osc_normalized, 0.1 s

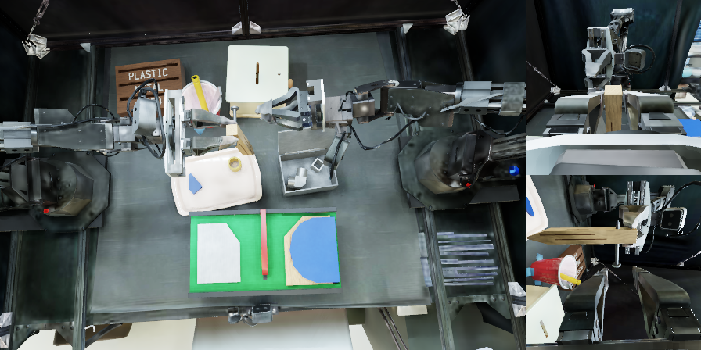R 71 -30 282, -1 98 -17, -2 17 98, 30. L 36 30 289, -1 -100 -1, -100 1 -1, 20. Camera -168 -18 852, 21 -1 -98, -6 -100 -1

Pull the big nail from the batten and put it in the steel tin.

[0.001, 0.041, -0.009, 0.000, 0.002, -0.004, 0.12, 0.000, 0.000, 0.000, 0.000, 0.000, 0.000, 1.00]
